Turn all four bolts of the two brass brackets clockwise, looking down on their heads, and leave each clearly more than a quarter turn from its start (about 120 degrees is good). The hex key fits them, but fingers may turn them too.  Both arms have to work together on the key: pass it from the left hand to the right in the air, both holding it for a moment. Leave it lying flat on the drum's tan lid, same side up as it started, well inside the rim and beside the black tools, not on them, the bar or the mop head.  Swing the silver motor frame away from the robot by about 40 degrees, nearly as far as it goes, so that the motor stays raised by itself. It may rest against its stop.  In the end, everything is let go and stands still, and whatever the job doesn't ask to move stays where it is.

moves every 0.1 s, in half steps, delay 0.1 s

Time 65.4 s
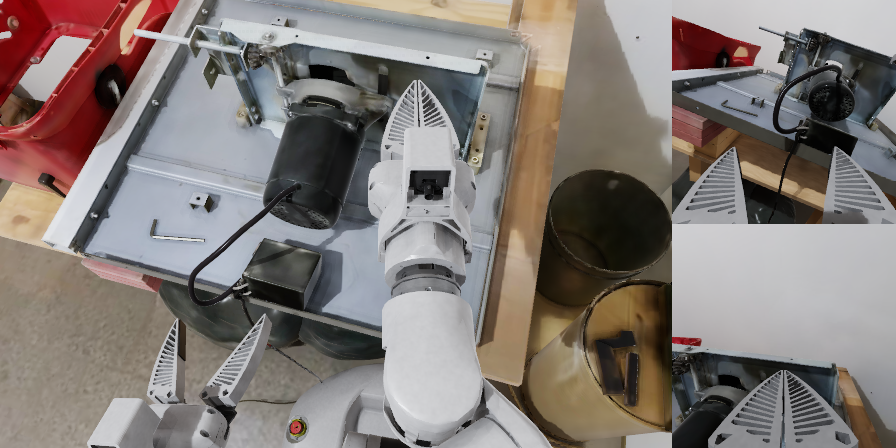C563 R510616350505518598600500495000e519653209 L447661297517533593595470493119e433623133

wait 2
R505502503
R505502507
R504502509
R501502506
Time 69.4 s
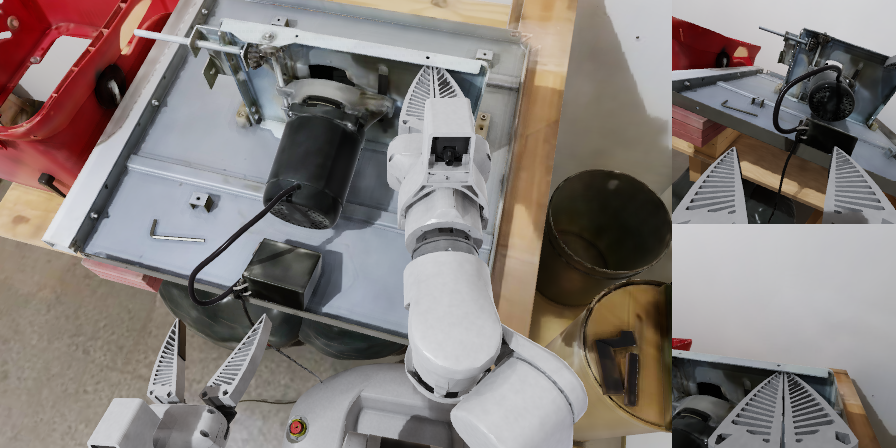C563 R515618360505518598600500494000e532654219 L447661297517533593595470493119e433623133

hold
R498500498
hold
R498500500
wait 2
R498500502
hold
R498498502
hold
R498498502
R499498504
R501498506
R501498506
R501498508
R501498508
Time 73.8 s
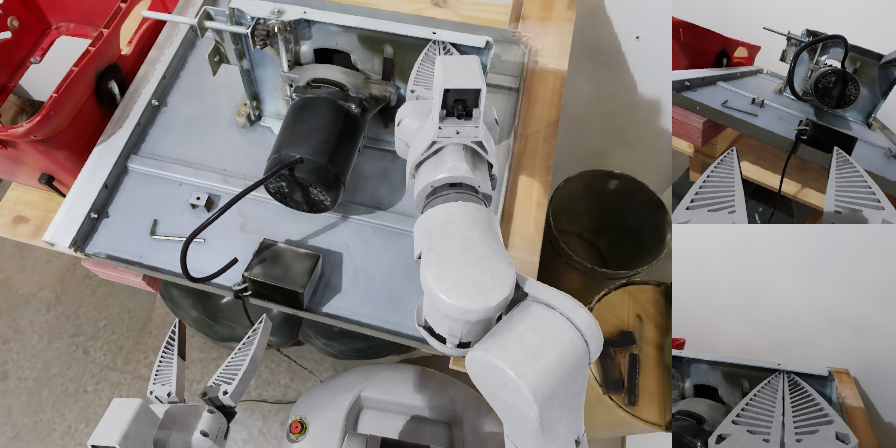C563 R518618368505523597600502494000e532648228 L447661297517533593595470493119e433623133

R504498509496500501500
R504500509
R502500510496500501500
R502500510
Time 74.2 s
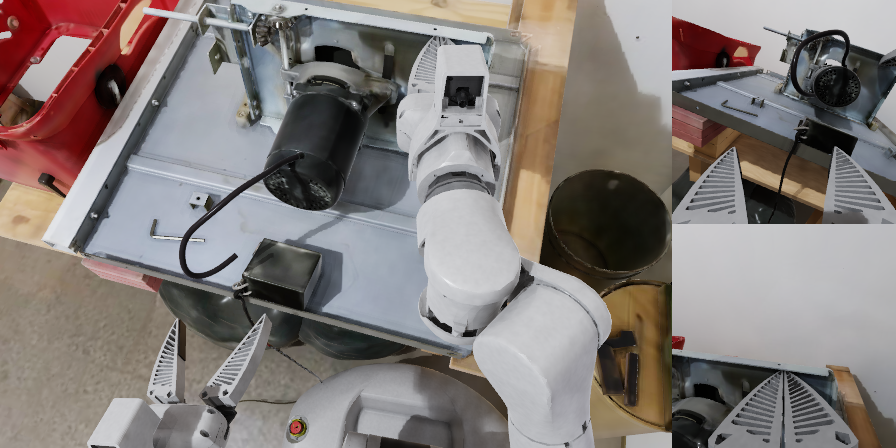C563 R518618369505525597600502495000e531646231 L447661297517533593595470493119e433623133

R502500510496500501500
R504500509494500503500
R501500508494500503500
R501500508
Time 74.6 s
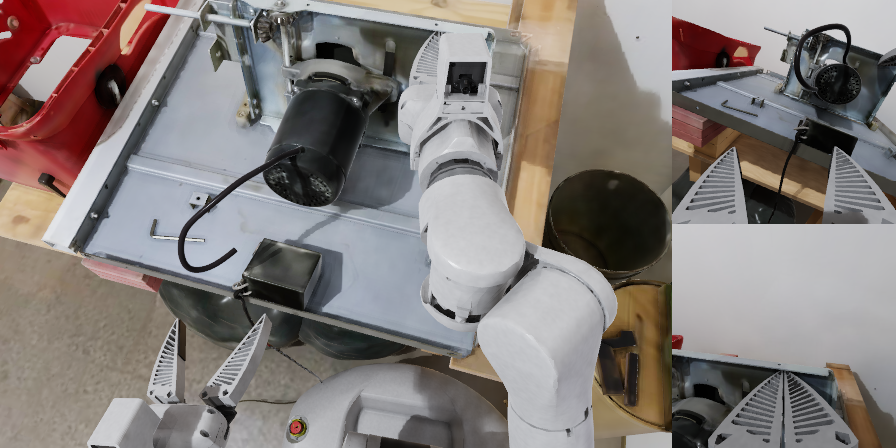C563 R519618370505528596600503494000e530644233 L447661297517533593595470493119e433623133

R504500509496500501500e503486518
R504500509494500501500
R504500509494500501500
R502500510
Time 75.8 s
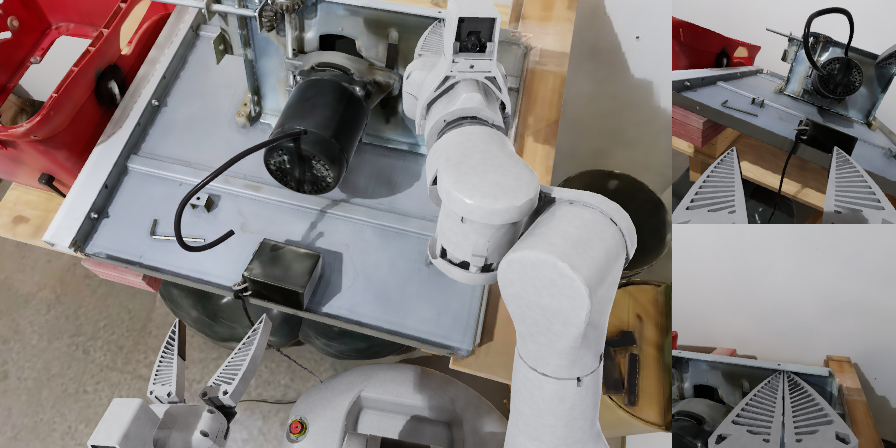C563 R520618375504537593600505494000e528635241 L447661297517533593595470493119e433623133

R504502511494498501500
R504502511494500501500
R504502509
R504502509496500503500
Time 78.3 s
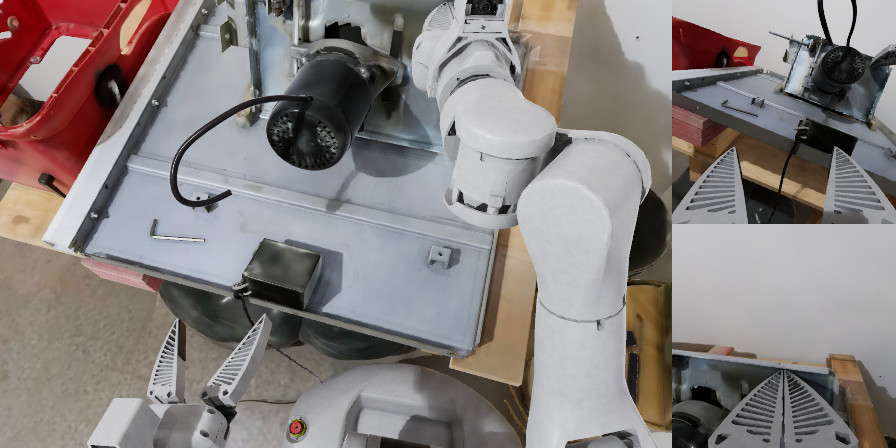C563 R522620384502542591600507494000e533630247 L447661297517533593595470493119e433623133

R506506511
R506508513
R506508513
R506508513
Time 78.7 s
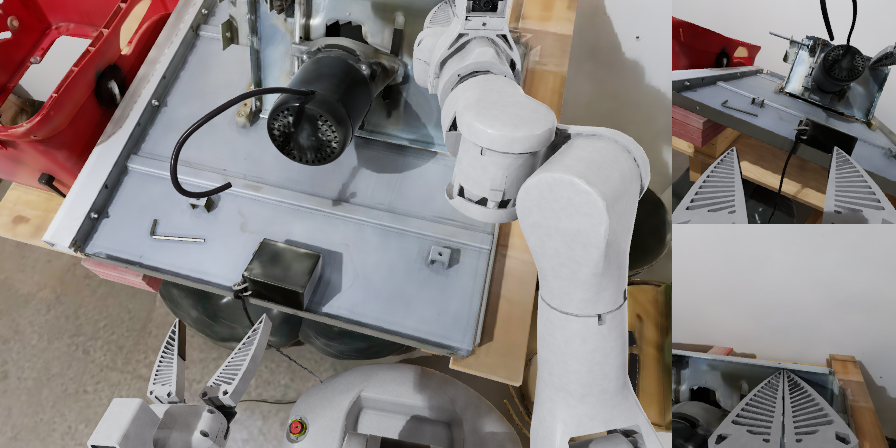C563 R523620385502542591600507494000e534630248 L447661297517533593595470493119e433623133

R507508515
R507510515
R506510513
R506510513e520496509
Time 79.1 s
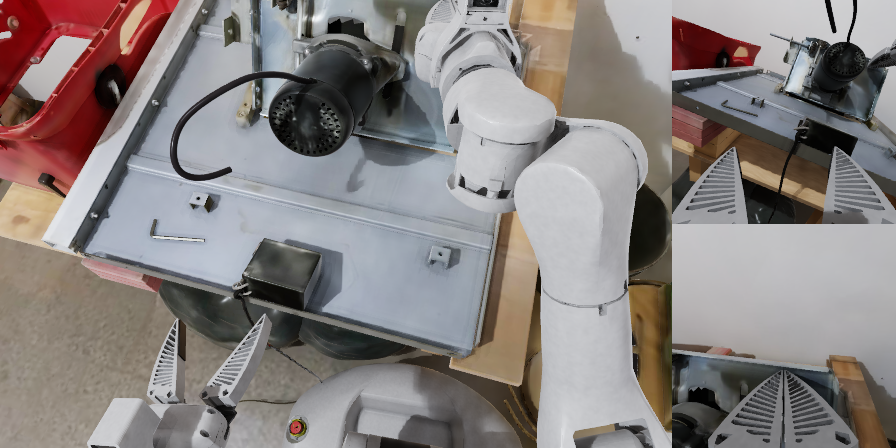C563 R524621388502542591600507494000e535629249 L447661297517533593595470493119e433623133

R506510513e520496509
R508510513
R506510513
R506512513
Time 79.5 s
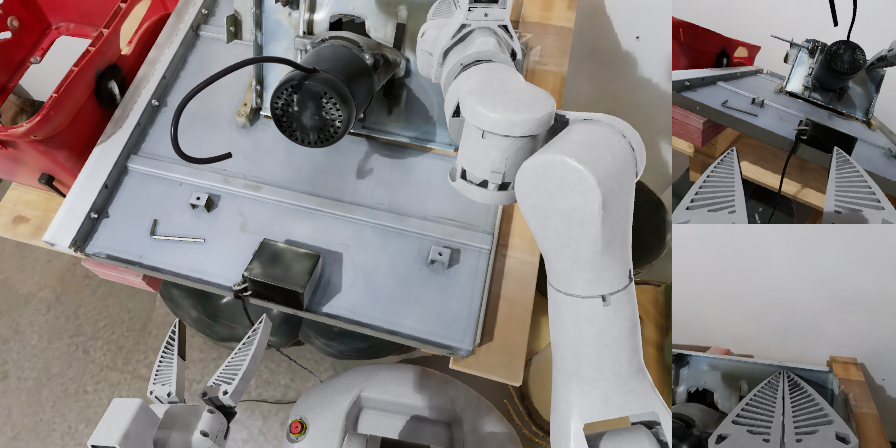C563 R524622390502541591600507494000e538629250 L447661297517533593595470493119e433623133

R506512513
R506512513
R506512513
R505510507
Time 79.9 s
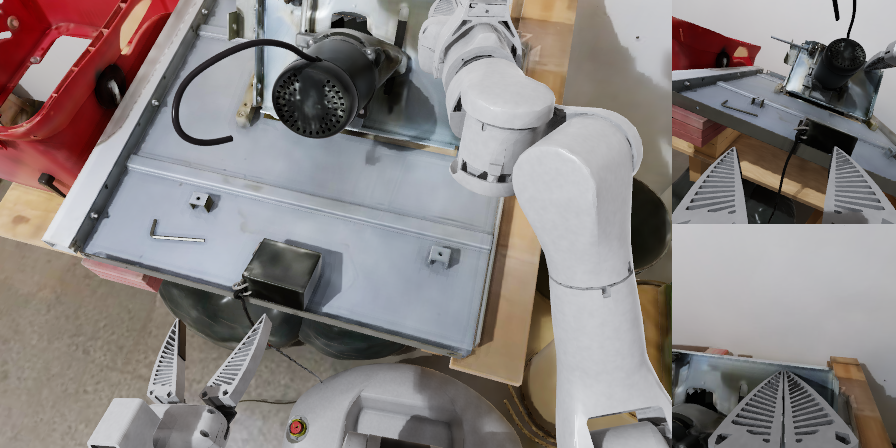C563 R525623393502541591600507494000e539628250 L447661297517533593595470493119e433623133

R505510507
R506510509
R505510507
R505510507
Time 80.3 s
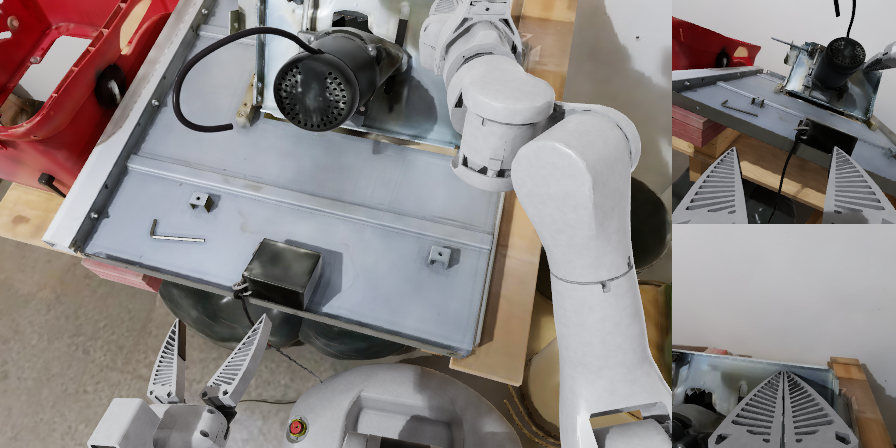C563 R525624394502541591600507494000e540628251 L447661297517533593595470493119e433623133

R506512509
R505510507
R505508503
R504506501e511498504
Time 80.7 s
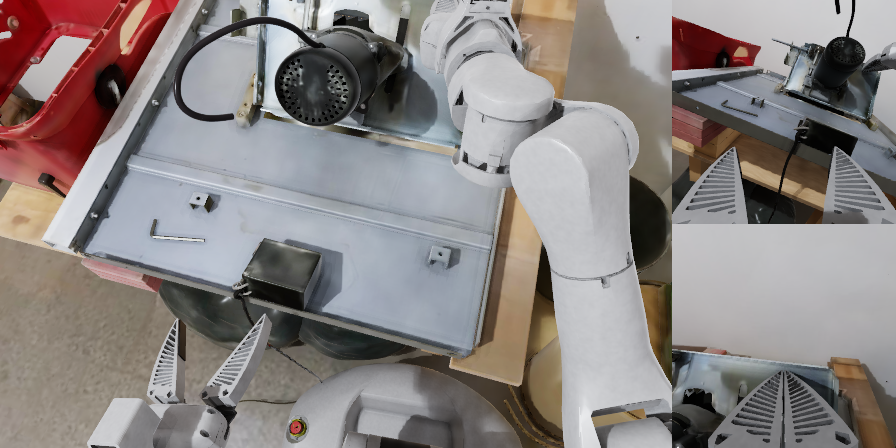C563 R526625396502541591600507494000e540627251 L447661297517533593595470493119e433623133

R504506501
R504506501
R504506499
R504506499
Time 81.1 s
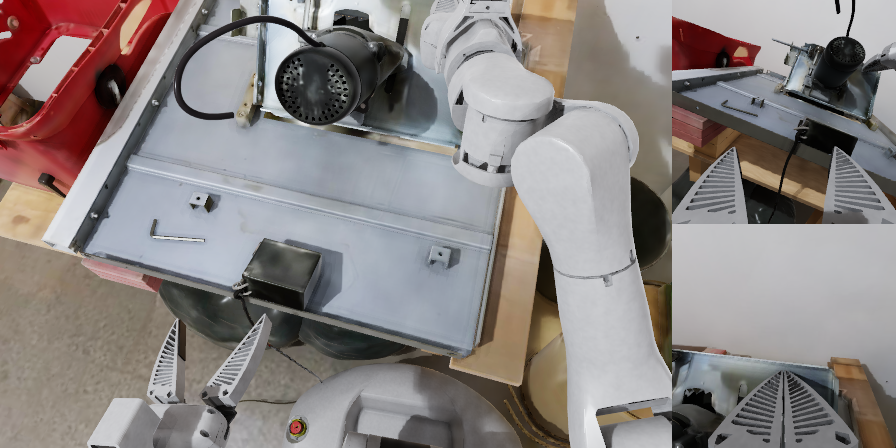C563 R526625396502541591600507494000e541628251 L447661297517533593595470493119e433624133

R504506499
R504506499
R495500472 L486478513500500500460
R484494444 L472454525500500500460
R472494432 L471438534502500500460e477566545
R478506431498490500534 L478442547502502500460e467592575
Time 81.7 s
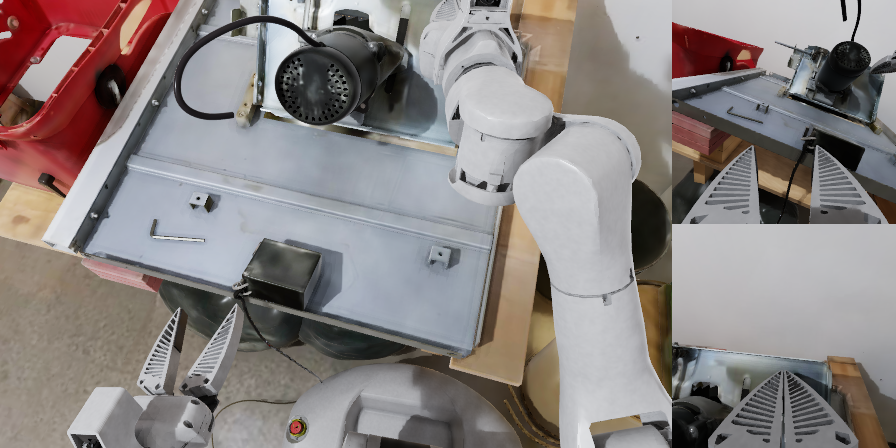C563 R525623389504541591600506493000e540630249 L442656300516534593595471494070e432630137

R488516431498482500534 L484450558503504504469
R503520447500486498523 L493454552505504503492
R512528455499482496505 L501468561503506506500e460584619
R518536454497476496500 L505484572500508510500e443576638
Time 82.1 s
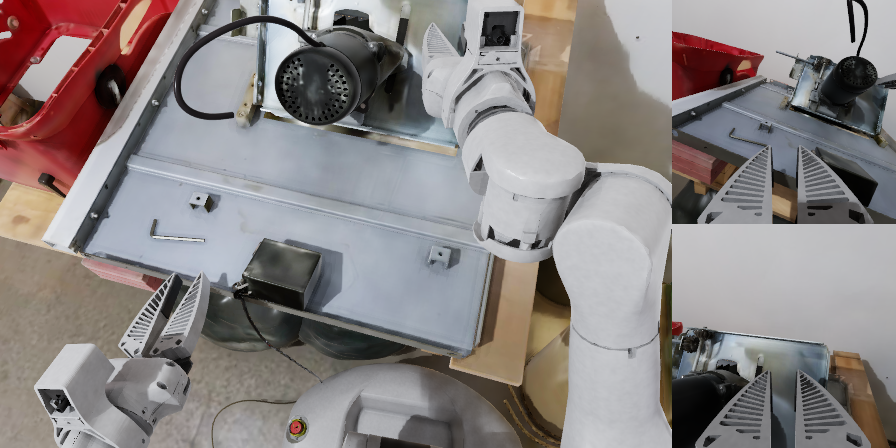C563 R522624378494540591600506503031e543637244 L438649309518535592596472492032e427647155

R529538456497478496500 L503488573500508512500
R527538457499478496500 L503488575502508512500
R527538457499476494500e628518463 L503494577500508512500e434514607
R531536458499476494500e637506459 L501496575500508512500
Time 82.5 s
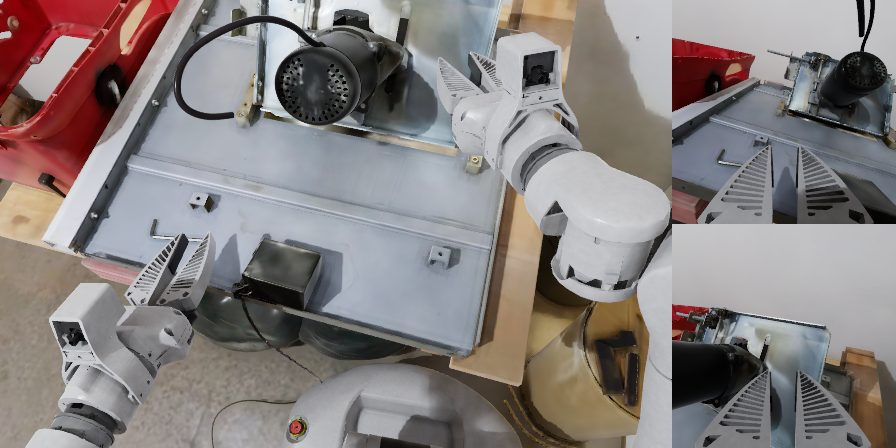C563 R525630369479541589598505521032e558642239 L440648323520537591597479487032e417658180

R540536460501478494500 L499498573500508512500
R531536456499478494500 L501500575498508513500
R529538456499478494500 L501500573498508513500e436474585
R528536465499478496500e605472441 L497498574498506513500
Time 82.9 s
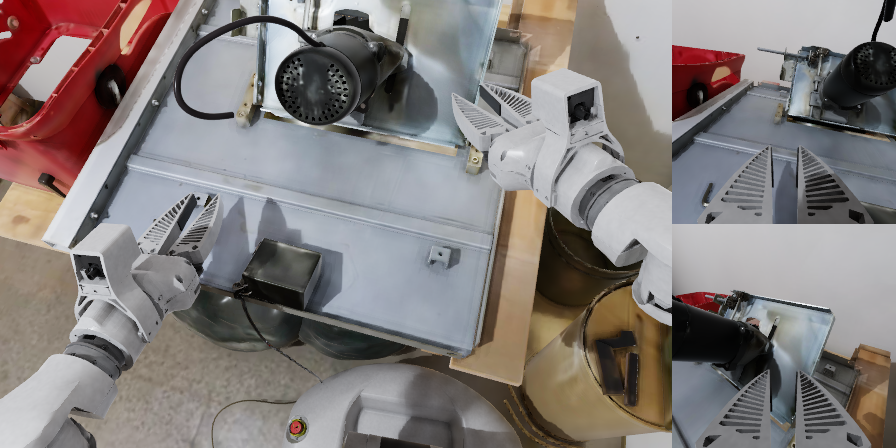C563 R529635361464541584592502538032e582642230 L441649337522540589597486482032e405656198

R529540468499476496500e597468442 L499496575500506512500
R532540472499478494500 L501496575500506512500e442452571
R523548480499478496500 L499496575500508512500e435440566
R512554488500476498500 L493500576499508514500
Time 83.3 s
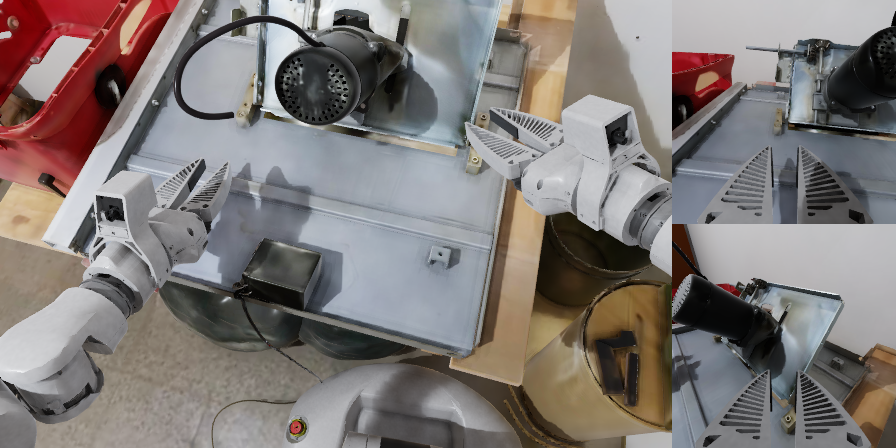C563 R533642355451542577584500554032e597637221 L442650351524543587597493477032e395649213

R513548494498480500500 L495498566500506512500
R511550504498478500500 L497496565e466448551
R504556511500472500500 L502504571e472450550
R506534513502480500500 L493502552
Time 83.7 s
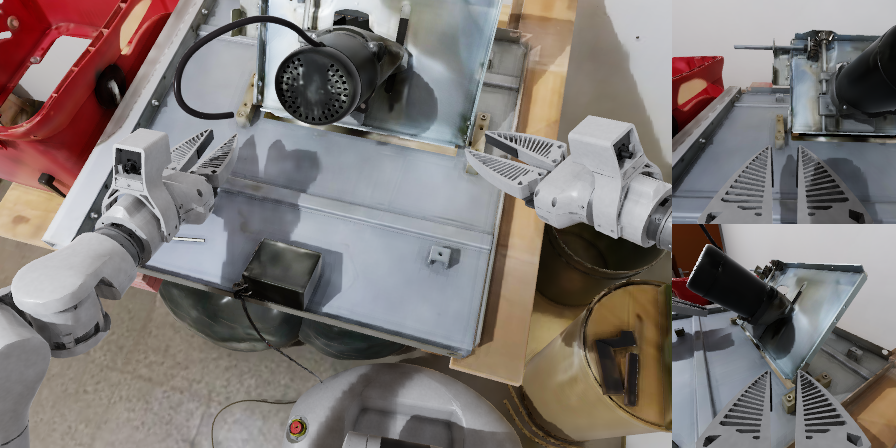C563 R534654353439543566574501568032e602635218 L443652365525545586596499472032e387640224

R504502509502494500500 L494500546
R496496503 L502506546
R496500499 L500504547e494474534
R498502498 L499498529e489476520
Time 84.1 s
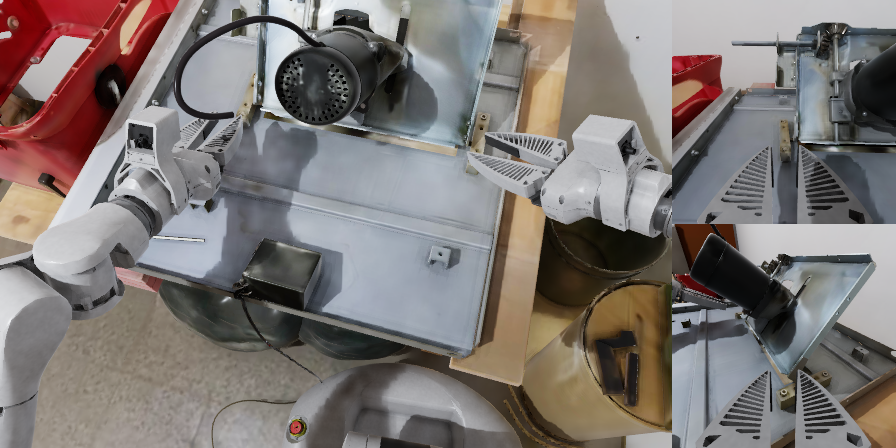C563 R535656355435542563570500572032e601634220 L443654373524545586596499473032e386636230

R498504498 L496498523
R497504496 L500504522
R498504498 L498502525
R498504498 L500500520
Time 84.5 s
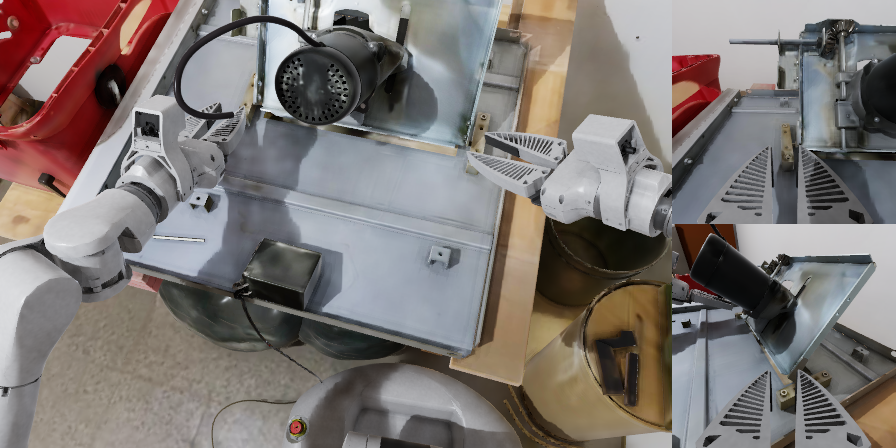C563 R535656355435542563570500572032e601634220 L444655378524545586596499473032e386633234

R498504498 L499498516
R498504498 L500498514
R498504498 L500500512
L500500512
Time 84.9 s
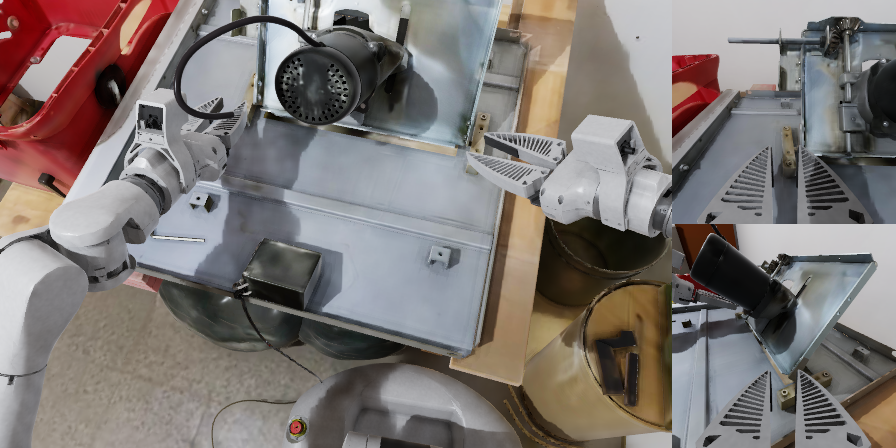C563 R534656355435543563570500572032e601634220 L444655381524545586596499473032e386632236

L500500512
L500498510
L499498506
L499498504
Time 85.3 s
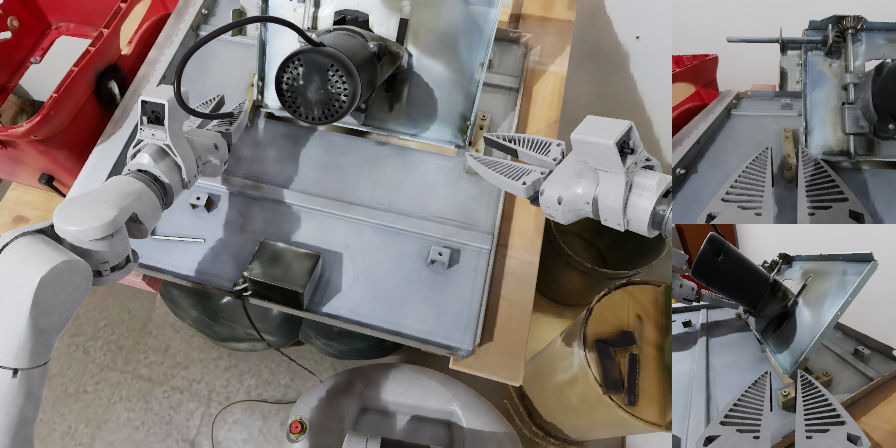C563 R534656355435543563570500572032e601634220 L444656383524545586596499473032e387632237

hold
hold
hold
L502506502500500500481
L504512501500500500481
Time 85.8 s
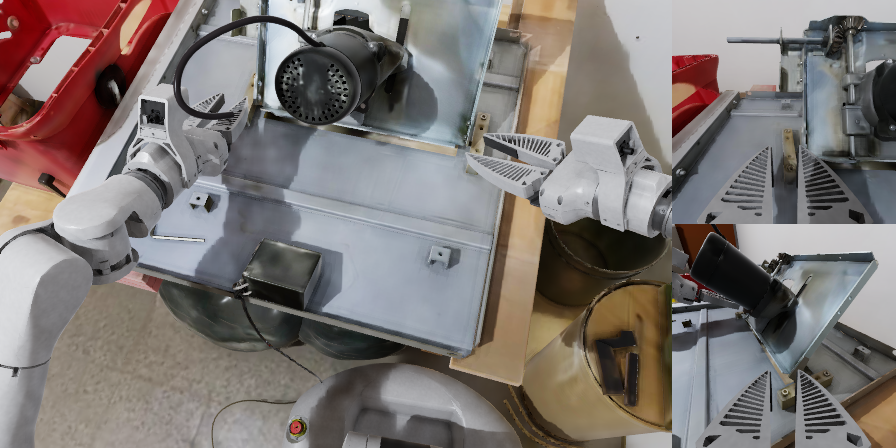C563 R534656355435543563570500572032e601634220 L444656383524545586596499473027e387632238

L506514499500500500491
L508516499
L506514499
L504512499
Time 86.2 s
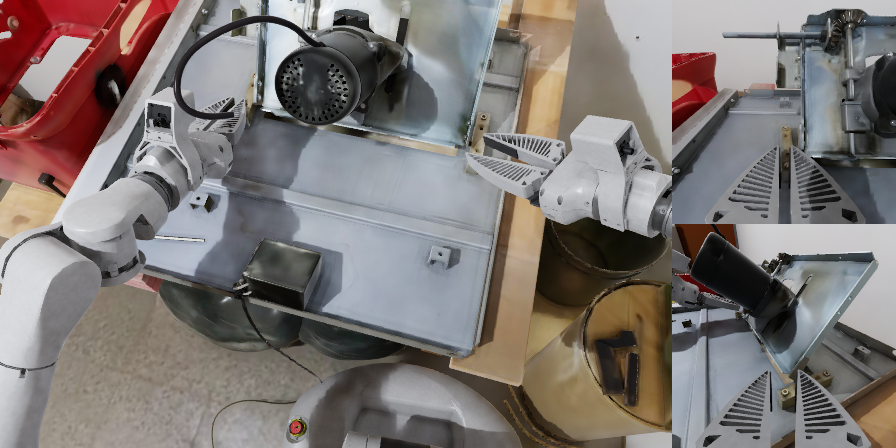C563 R534656355435543563570500572032e601634220 L445658383524545586596500473012e387632237

L506512499
L508514499
L504510499
L502506498
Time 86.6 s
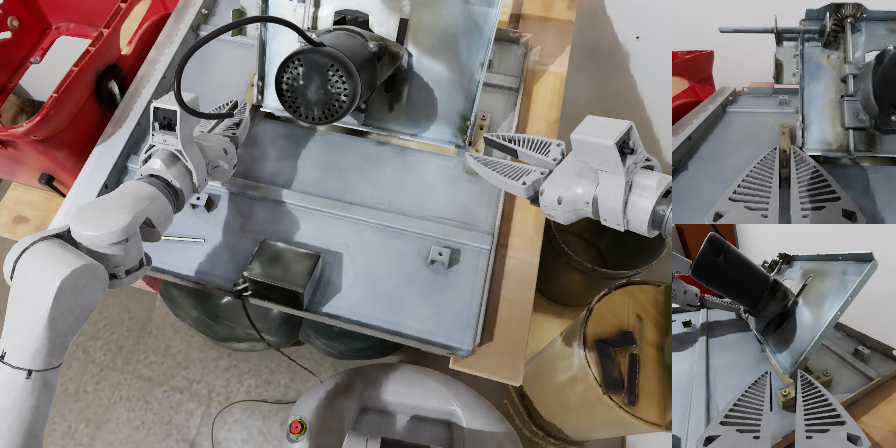C563 R534656355435543563570500572032e601634220 L446660383524545586596500473012e388633237

L502504498
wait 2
L500502500
L500502500
hold
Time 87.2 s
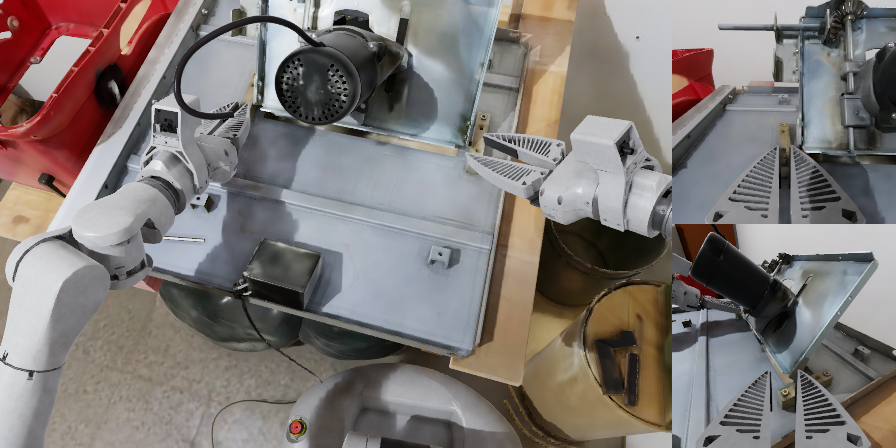C563 R534656355435543563570500572032e601634220 L446660383524545586596500473012e388633237

L502504500
L502506500
L500506500
L500506500
L500504500
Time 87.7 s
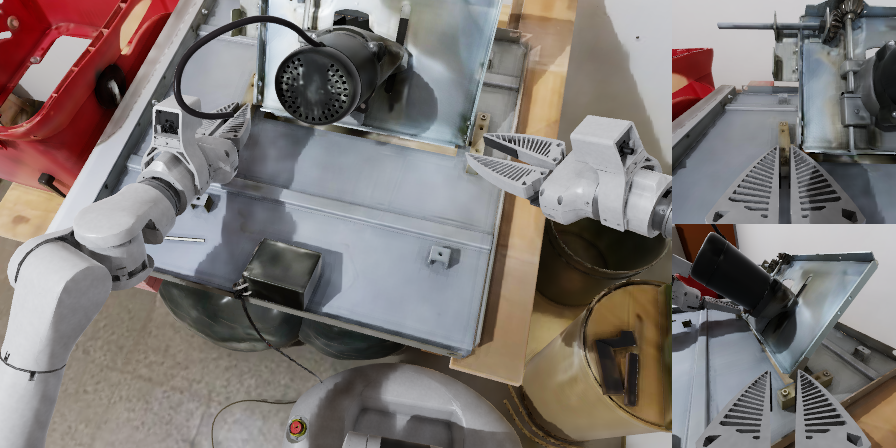C563 R534656355435543563570500572032e601634220 L446661383524545586596500473012e388633237

L500504500
L500504500
L500506498
L500506498
L500504500
L500504500
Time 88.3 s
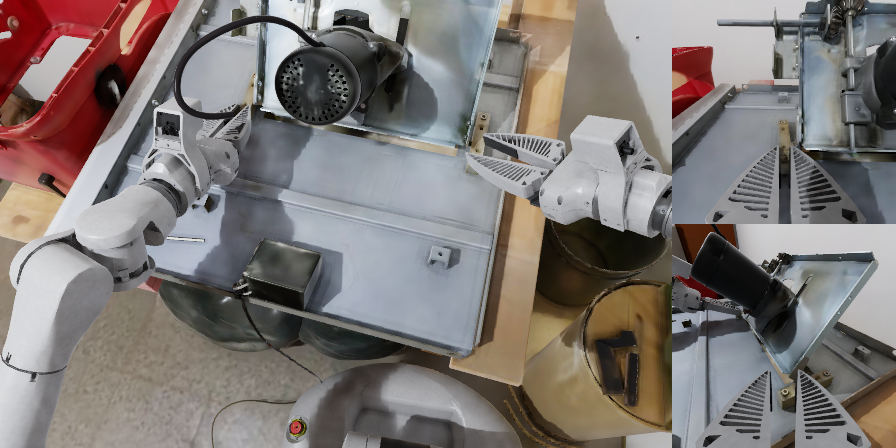C563 R534656355435543563570500572032e601634220 L446662383524545586596500473012e388633237

L500504500
L500500500
hold
L500500498
L499500496
L499498494
L499498496
hold
L500502498500500500507
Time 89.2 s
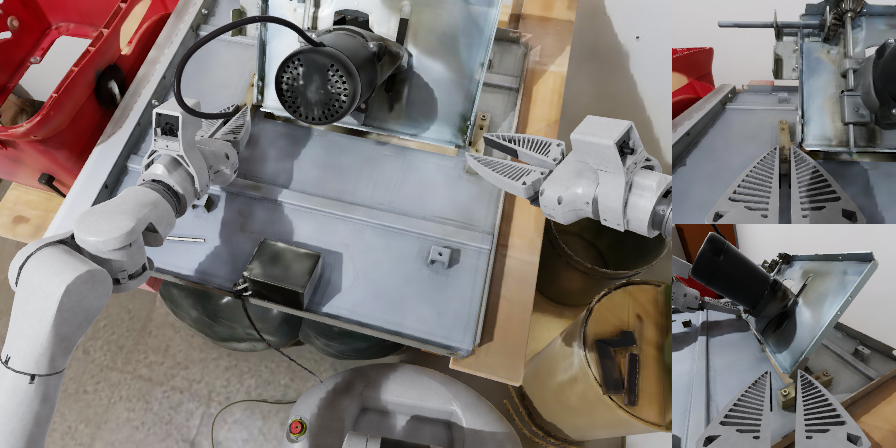C563 R534656355435543563570500572032e601634220 L446661383524544586596500473012e388634236

L500500498500500500507
hold
hold
L500502500
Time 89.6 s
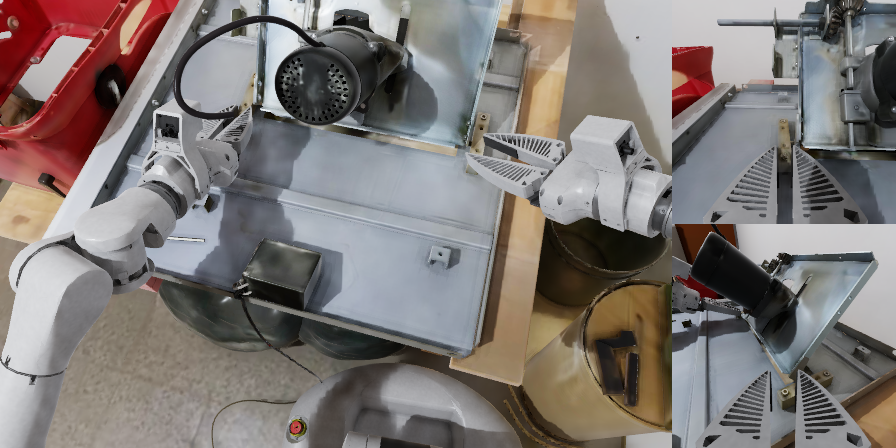C563 R534656355435543563570500572032e601634220 L446662383524545586596499473017e388634236

L500504500
L500504500500500500495
L500504500500500500495
L500504500500500500495
hold
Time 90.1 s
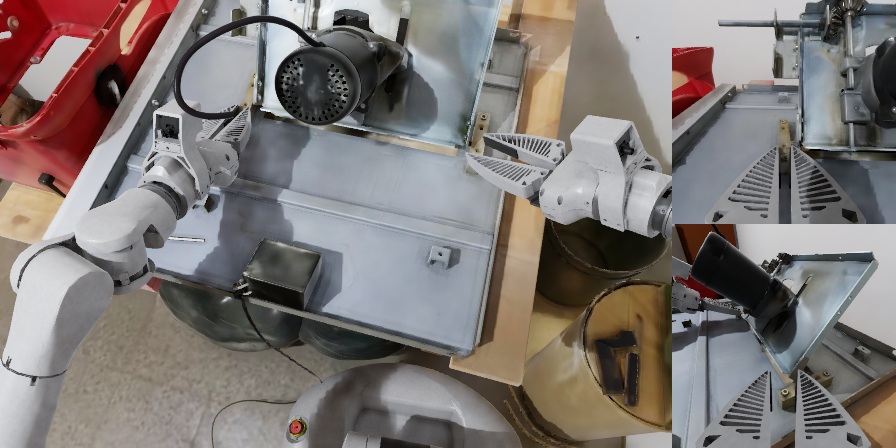C563 R534656355435543563570500572032e601634220 L446662383524544586596499473012e388634236

L500506498
L499508496
L499508496498500500495
L499506496498500500495
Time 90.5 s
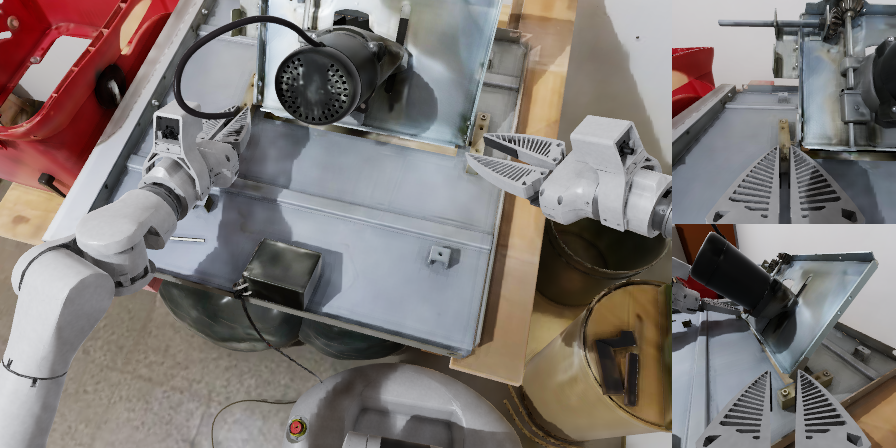C563 R534656355435543563570500572032e601634220 L446662383524544587596499473010e388634236

L497506496498500500495
L497508496498500500495
L499508496498500500495
L499506496498500502506
L497506496
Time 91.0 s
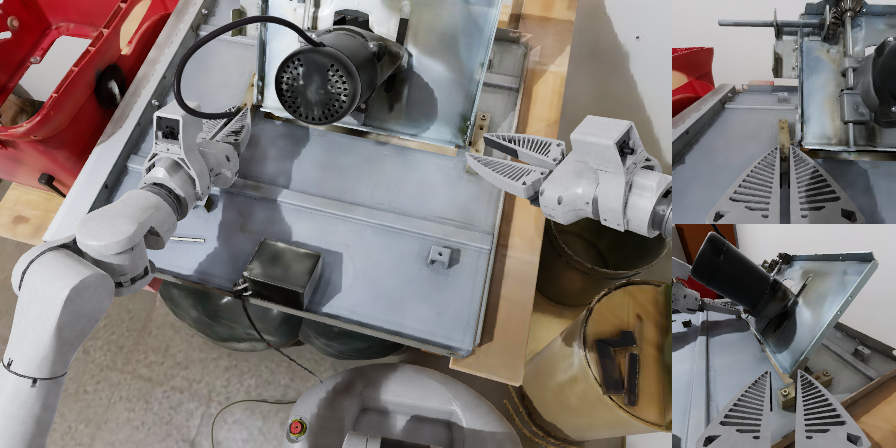C563 R534656355435543563570500572032e601634220 L446662383524544587596499473010e388634236

L497506496
L497506496
L497508496
L497506496
L497506496
L499506496498502500500
L499506496498504500500
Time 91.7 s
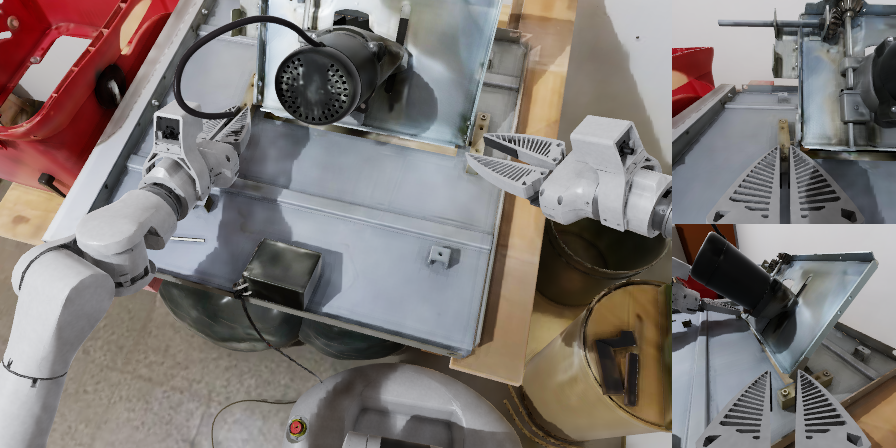C563 R534656355435543563570500572032e601634220 L446662383524544587596499473010e387634235

L499508496498508500500
L499508496498510500500
L497506496498512502500
L497506496498514502500
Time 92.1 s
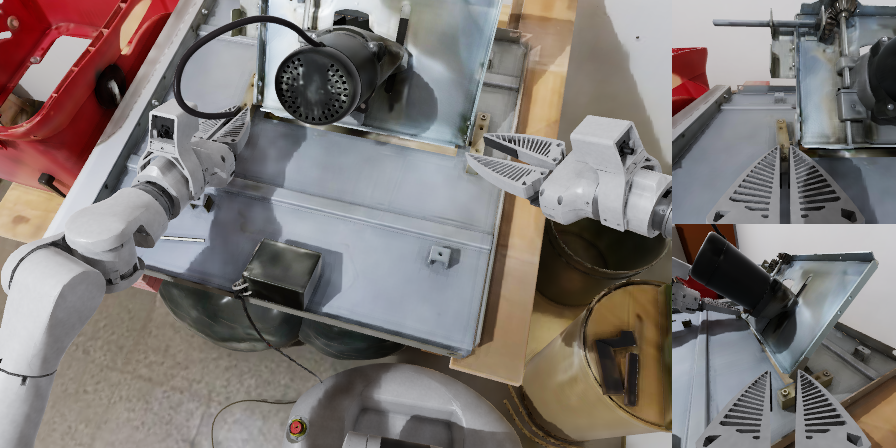C563 R534656355435543563570500572032e601634220 L446662383529544585595499468010e385631235

L498506498498514500500
L498506498498514500500
L498506498498514502500
L498506498498514502500
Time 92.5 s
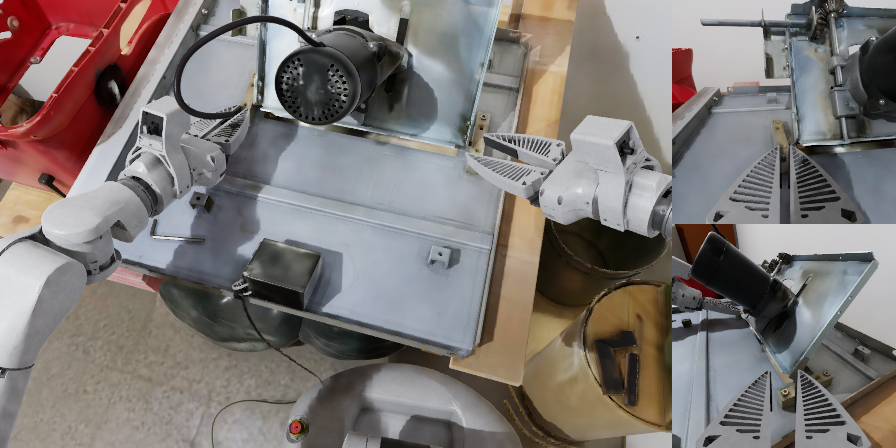C563 R534656355435543563570500572032e601634220 L447662382538544582591500458010e382626235

L498506498498514500500
L498506498498514500500
L498506498498514500500
L498506498498514500500
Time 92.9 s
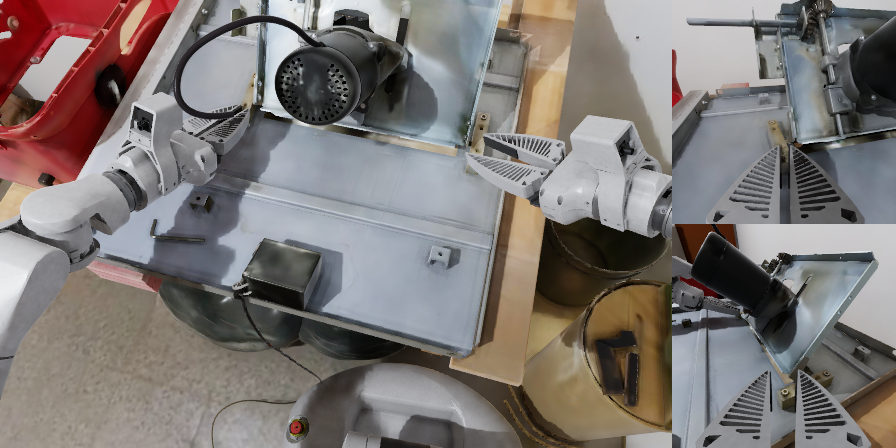C563 R534656355435543563570500572032e601634220 L447662382546544577586500449010e380621236

L498506498498514502500
L496506499498514502500
L496506499498514500500
L498506500498514500500
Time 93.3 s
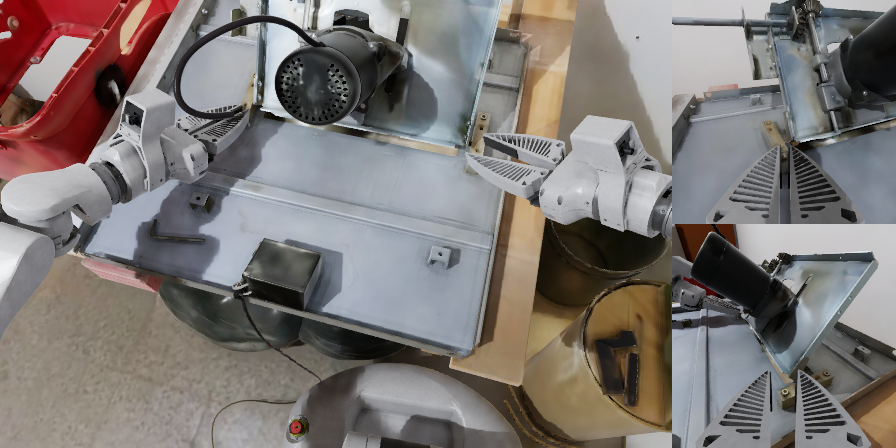C563 R534656355435543563570500572032e601634220 L447662382554544572580500440010e379617238

L498506500498514500500
L500500500500500500500
L500500500500500500500
L508506509
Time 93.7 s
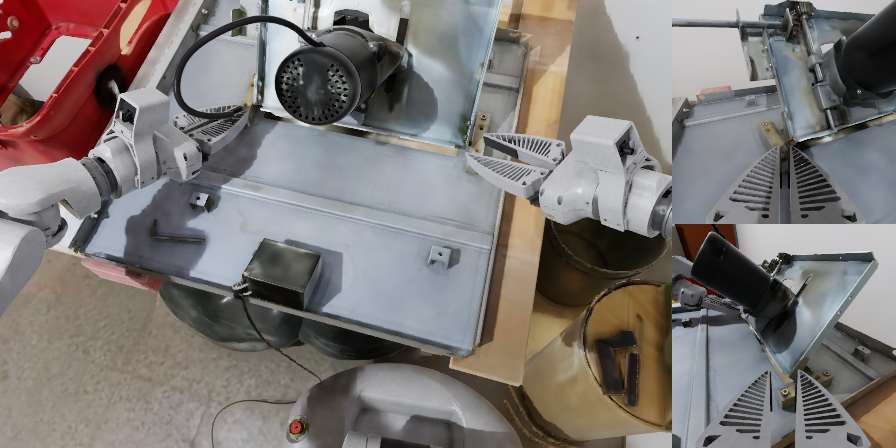C563 R534656355435543563570500572032e601634220 L446662382557544569577500436009e379616240

L500498502
L510500498
L516502507
L514498508
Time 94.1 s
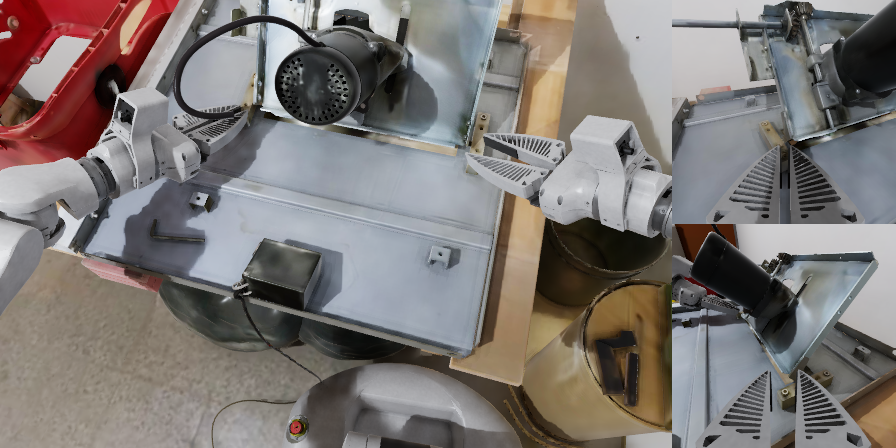C563 R534656355435543563570500572032e601634220 L446661381557544569577500436009e379616239

L520504511
L531510503498502500496
L522504498
L514502489
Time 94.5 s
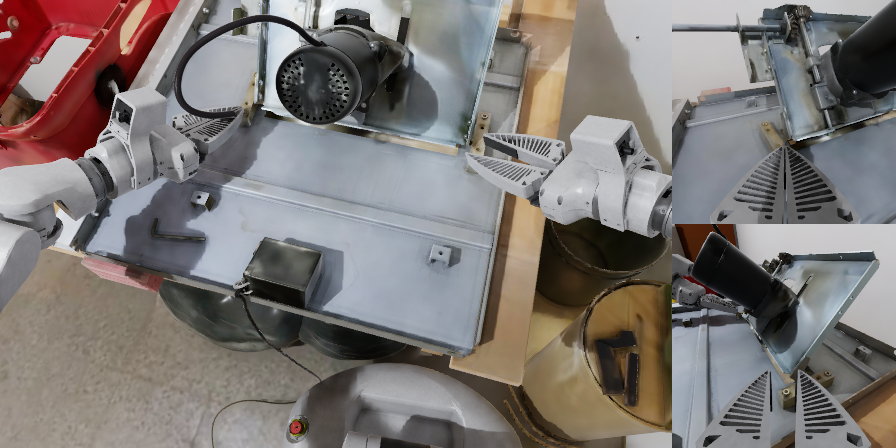C563 R534656355435543563570500572032e601634220 L446660381557544569576501436000e378615239

L507496484
L525500479
L514500487498500500517
L503502495498498500517
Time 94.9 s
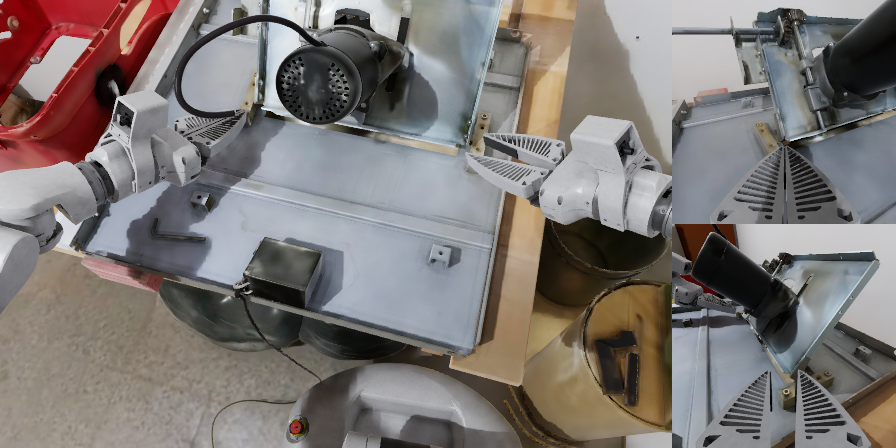C563 R534656355435543563570500572032e601634220 L448660379558544568576500435002e378615237

L500500500498498498514
hold
hold
hold
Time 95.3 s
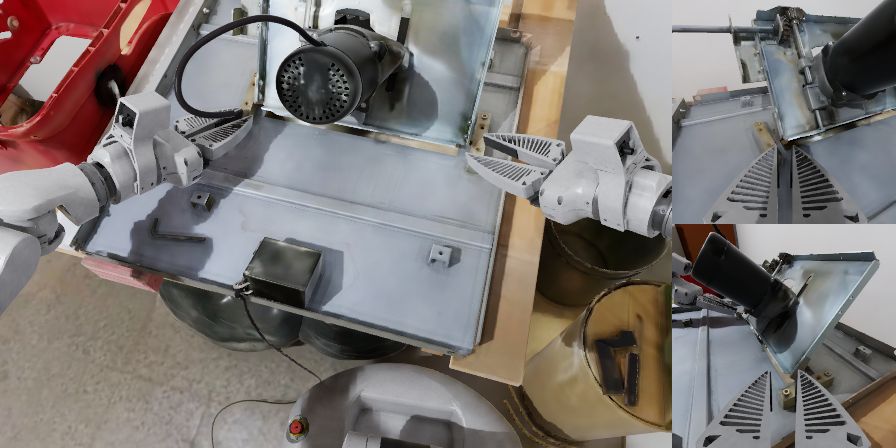C563 R534656355435543563570500572032e601634220 L448660378558545568576500436016e378615237

hold
L498498500
hold
L498492498
L495488497
L500486500
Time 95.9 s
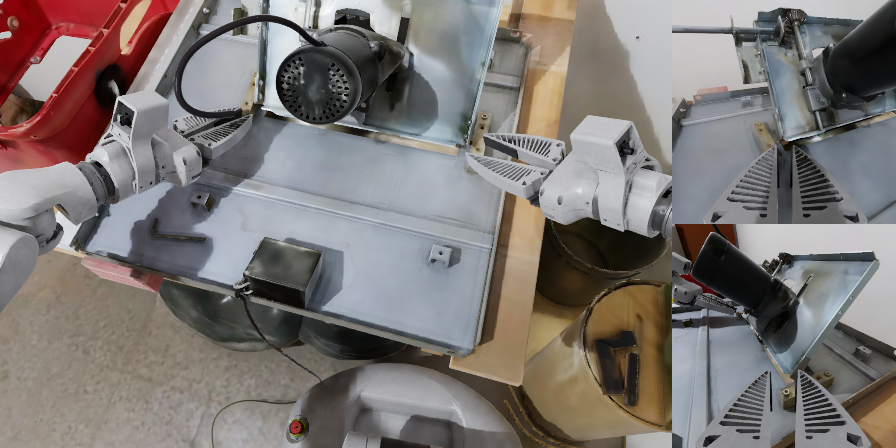C563 R534656355435543563570500572032e601634220 L448659378558544568577499436016e378615237

L502488502
L503490508500488502507
L502498510500476502507
L509508503498474500500
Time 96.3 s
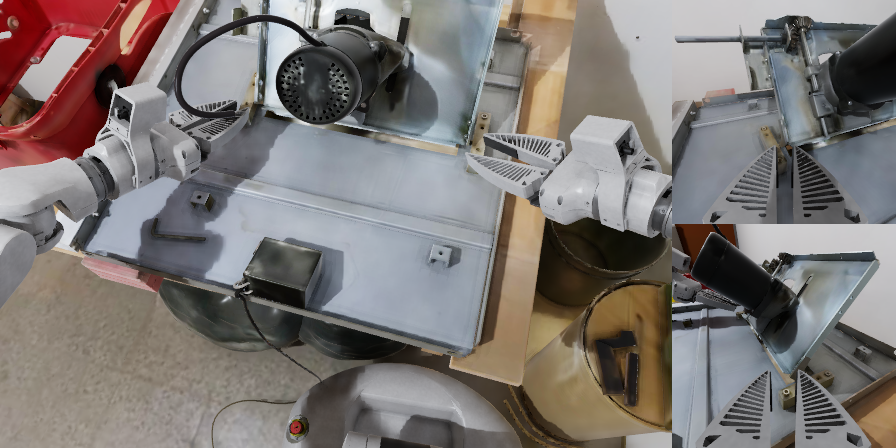C563 R534656355435543563570500572032e601634220 L447656380553545572581500441020e378616237

L510514500498474498500
L511510504498472498500
L513508504498472498500
L513500502500486498500
